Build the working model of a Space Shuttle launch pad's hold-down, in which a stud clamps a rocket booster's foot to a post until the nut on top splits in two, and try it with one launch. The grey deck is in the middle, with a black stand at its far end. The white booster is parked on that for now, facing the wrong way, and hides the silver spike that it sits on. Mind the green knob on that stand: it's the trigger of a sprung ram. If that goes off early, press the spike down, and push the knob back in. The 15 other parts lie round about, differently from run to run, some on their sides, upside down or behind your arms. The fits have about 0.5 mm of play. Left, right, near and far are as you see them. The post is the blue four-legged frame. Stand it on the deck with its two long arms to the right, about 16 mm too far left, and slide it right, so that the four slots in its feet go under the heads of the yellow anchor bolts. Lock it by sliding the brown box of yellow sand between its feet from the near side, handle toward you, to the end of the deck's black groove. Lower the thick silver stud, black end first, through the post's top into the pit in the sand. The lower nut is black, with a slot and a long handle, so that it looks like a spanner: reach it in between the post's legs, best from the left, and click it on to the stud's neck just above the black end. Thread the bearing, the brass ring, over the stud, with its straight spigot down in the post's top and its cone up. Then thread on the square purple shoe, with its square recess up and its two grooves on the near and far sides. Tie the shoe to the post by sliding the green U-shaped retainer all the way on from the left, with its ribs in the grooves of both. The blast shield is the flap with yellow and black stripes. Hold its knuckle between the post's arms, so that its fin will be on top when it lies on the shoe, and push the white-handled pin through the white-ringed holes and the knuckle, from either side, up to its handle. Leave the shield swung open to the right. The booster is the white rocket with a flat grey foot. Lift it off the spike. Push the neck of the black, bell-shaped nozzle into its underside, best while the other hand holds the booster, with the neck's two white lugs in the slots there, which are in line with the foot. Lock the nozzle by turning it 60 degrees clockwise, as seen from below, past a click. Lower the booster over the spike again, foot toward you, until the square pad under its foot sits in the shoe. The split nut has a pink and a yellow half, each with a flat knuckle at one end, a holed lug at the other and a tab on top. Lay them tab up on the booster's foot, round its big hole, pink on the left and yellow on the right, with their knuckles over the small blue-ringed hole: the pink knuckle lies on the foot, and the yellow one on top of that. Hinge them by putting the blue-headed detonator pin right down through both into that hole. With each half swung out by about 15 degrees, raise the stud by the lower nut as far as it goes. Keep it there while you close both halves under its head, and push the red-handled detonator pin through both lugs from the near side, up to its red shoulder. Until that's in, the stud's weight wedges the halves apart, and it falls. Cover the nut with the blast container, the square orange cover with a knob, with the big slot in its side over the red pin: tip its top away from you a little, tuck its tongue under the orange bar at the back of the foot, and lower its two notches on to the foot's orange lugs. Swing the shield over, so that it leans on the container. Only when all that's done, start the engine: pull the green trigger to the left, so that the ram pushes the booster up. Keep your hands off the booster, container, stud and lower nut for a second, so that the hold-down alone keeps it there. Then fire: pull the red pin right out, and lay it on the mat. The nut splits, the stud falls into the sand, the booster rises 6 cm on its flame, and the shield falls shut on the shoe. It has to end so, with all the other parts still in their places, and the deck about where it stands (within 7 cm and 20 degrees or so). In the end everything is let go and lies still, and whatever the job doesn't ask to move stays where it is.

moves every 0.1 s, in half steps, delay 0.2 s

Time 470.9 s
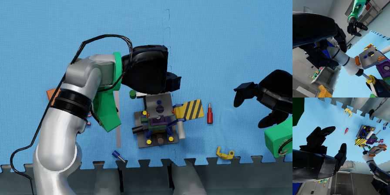C573 R554712307467593482422484561054e585679256 L506701328525578558408500539037e464668278

L500508500
hold
hold
hold
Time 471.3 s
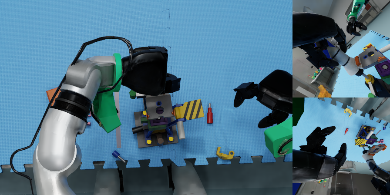C573 R554712307467593482422484561054e585679256 L506702328525578558408500539037e463668278

hold
L498494502
L498488500
L498484500
L500480500
L500476500
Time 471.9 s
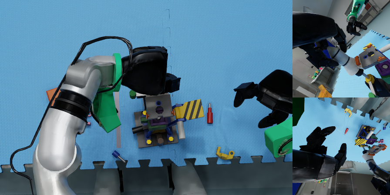C573 R554712307467593482422484561054e585679256 L506702328524578558408500539037e463668278

L502476500
L502476498
L502476498
L502478498
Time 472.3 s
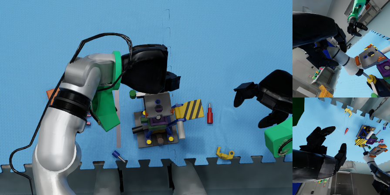C573 R554712307467593482422484561054e585679256 L505699328524578558408499539037e464667278

L502476500
L502476500
L502478498
L502480496
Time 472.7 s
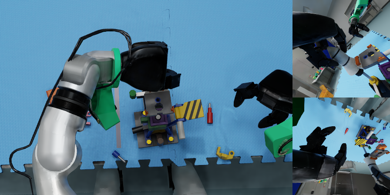C573 R554712307467593482422484561054e585679256 L505696328524578558408499539037e464665278

L502480496
L502482498
L500488500
L502492498
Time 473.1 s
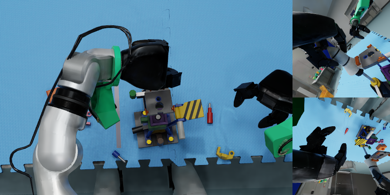C573 R554712307467593482422484561054e585679256 L505693328524578558408499539037e465663277

L502496498
L502494498
L502494498
L502494498
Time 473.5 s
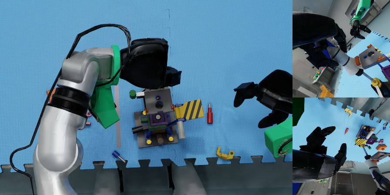C573 R554712307467593482422484561054e585679256 L505693328524578558408499539037e465663277

L502494498
L502494498
L502494498
L502494498
L502494498
L502494498
L502494498
L502492496
L502494496
L502494498
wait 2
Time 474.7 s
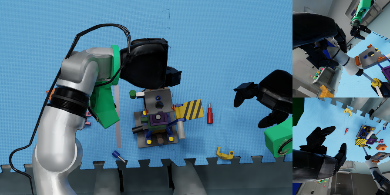C573 R554712307467593482422484561054e585679256 L505692328524578558408499539037e465663277

hold
L500504500
L500512500
L500518500
L500520500
L500520502
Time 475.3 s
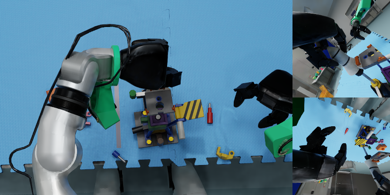C573 R554712307467593482422484561054e585679256 L506693327525578558408500539037e464663277

L500520502
L500520502500498500490
L500520502
L500518502
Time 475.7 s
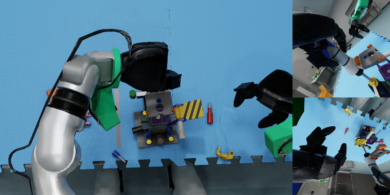C573 R554712307467593482422484561054e585679256 L506697327525578558408500539037e464665277

L500518502
L498516502
L498516502
L500518500
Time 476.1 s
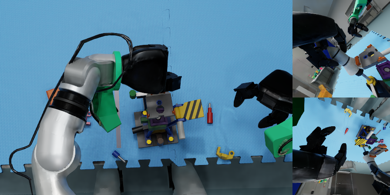C573 R554712307467593482422484561054e585679256 L506699327525578557408501539037e463667278

L500518500
L498512502
L498508500
L498506500
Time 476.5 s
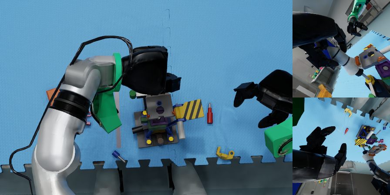C573 R554712307467593482422484561054e585679256 L506701327525578558408501538037e463668277

L500504500
L498504502
L498504502
L500504500
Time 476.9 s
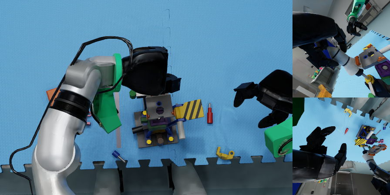C573 R554712307467593482422484561054e585679256 L506701327524578558408500539037e463668278

hold
L498504500
hold
hold
L498504502
L498504502
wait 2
L498500500
L498496500
L498492500
L498488500
L500486500
L498484500
L498484500
L500482500
L502482500
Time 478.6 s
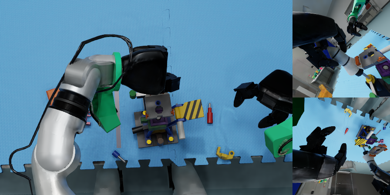C573 R554712307467593482422484561054e585679256 L505700327524578558408499539037e463667277

L500484500
L502484498
L502484498
L502482500
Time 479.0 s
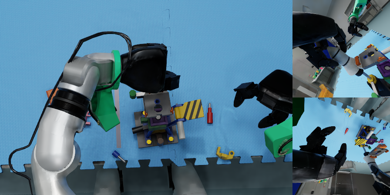C573 R554712307467593482422484561054e585679256 L505698328523578558408499538037e463666277

L502484498
L502484498
L502484498
L502482498
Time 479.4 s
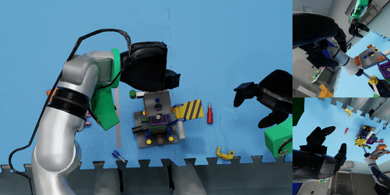C573 R554712307467593482422484561054e585679256 L505696328523578558408499539037e464665277

L502484498500502500490
L504488498
L502492502
L500500502
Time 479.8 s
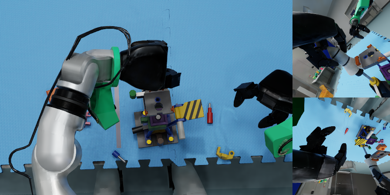C573 R554712307467593482422484561054e585679256 L505694328524578558408500539037e464664277

hold
L502500498
hold
L502498496
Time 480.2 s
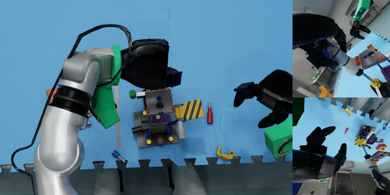C573 R554712307467593482422484561054e585679256 L506694328524578558408500539037e465663278

L502496496
L500498496
L498498496
L496498498
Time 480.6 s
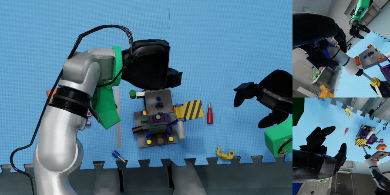C573 R554712307467593482422484561054e585679256 L506694328523578558408498539037e465663277

L496498500
L498498502
L498498504
L498500506
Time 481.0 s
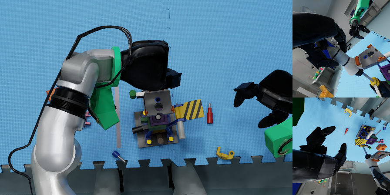C573 R554712307467593482422484561054e585679256 L505694327523578558408498539037e464663277

L500500506
L502500502
L504500500
L502498498
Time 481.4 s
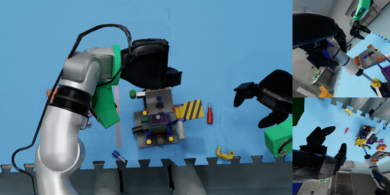C573 R554712307467593482422484561054e585679256 L506693328525578558408500539037e466663278

L502498494
L504498494
L502502496
L502504500
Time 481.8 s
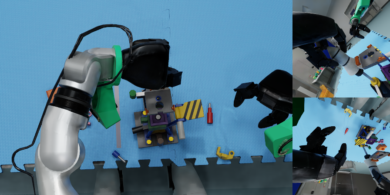C573 R554712307467593482422484561054e585679256 L506694328523578558408498539037e466663278

L502504500
L502504500
L502506500
L500508500
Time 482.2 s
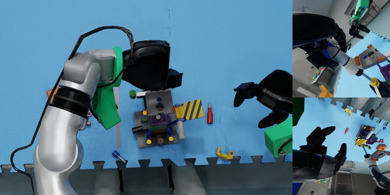C573 R554712307467593482422484561054e585679256 L506694328523578558408499539037e465664278

L500506500
L500506500
L500506500
L498506502
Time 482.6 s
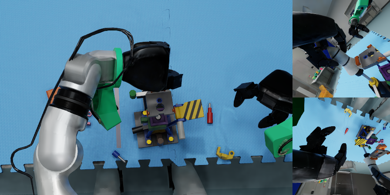C573 R554712307467593482422484561054e585679256 L506696327524578558408499539037e465665278

L498508500
L498506500
L498506500
L498506502
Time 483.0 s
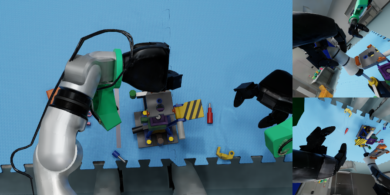C573 R554712307467593482422484561054e585679256 L506697327524578558408499539037e464666278

L498508502
L498508502
L500508500
L498508500
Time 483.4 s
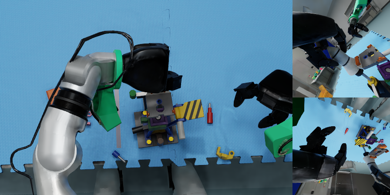C573 R554712307467593482422484561054e585679256 L506698327524578558408499539037e464666278

L498510500
L498508502
L498508502
L498508500
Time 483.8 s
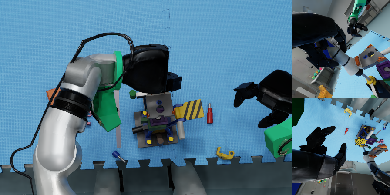C573 R554712307467593482422484561054e585679256 L506699327524578557408500539037e464667278

L498508500
L498508500
L498508502
L498510502
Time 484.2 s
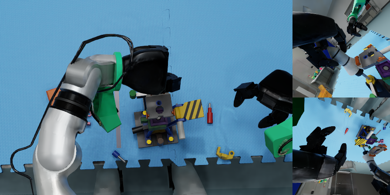C573 R554712307467593482422484561054e585679256 L506700327524578558408500539037e464668278

L498510500
L498506500
hold
hold
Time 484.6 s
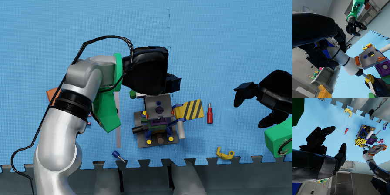C573 R554712307467593482422484561054e585679256 L506702327524578558408500539037e464668278

hold
L500512502
L500524500
L498530502
L500526500
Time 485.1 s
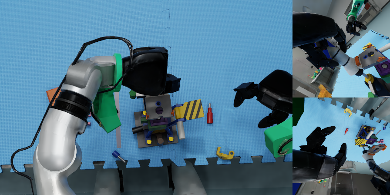C573 R554712307467593482422484561054e585679256 L506703328524578558408499539037e463669278

L500520500
L500512500
L500514502
L500516500
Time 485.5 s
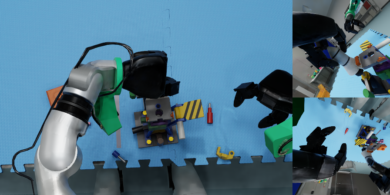C573 R554712307467593482422484561054e585679256 L506707327524578558408500539037e463671278

L500520500
L500518500
L498510502
L500504500
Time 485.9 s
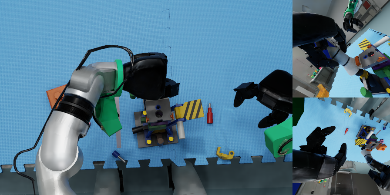C573 R554712307467593482422484561054e585679256 L506710327524578558408499539037e464673278

hold
hold
hold
hold
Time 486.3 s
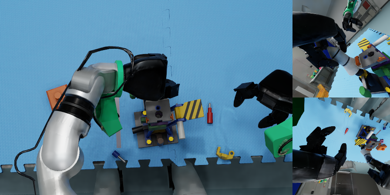C573 R554712307467593482422484561054e585679256 L506711327524578558408499539037e464673278

L498504500
L500504500
L500506502
L500506502
L498506500
L500506500
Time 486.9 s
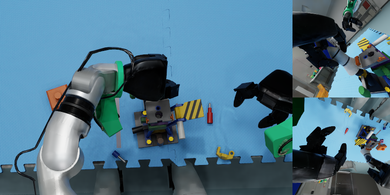C573 R554712307467593482422484561054e585679256 L506711327524578558408499539037e464674278

L500508500
L498508502
L500508500
L500508500
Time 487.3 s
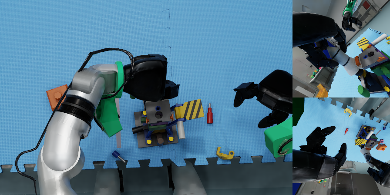C573 R554712307467593482422484561054e585679256 L506712328524578558408500539037e464674278

L500506500
L500506500
L500506500
L500504500
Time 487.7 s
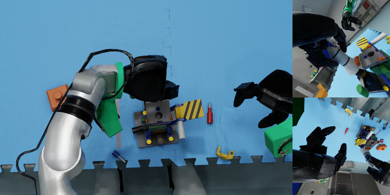C573 R554712307467593482422484561054e585679256 L506713328524578558408500539037e464675278

hold
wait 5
L500502500498498500531
L500502500498498500531
L500502500498500500526
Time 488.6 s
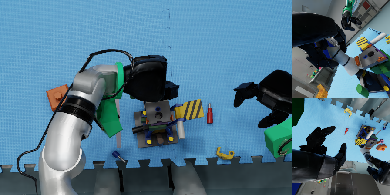C573 R554712307467593482422484561054e585679256 L506713328524578558408500539037e464675278

L500500498498500500516
L500500498498500500511
L498498498500500500509
L500498498500500500507
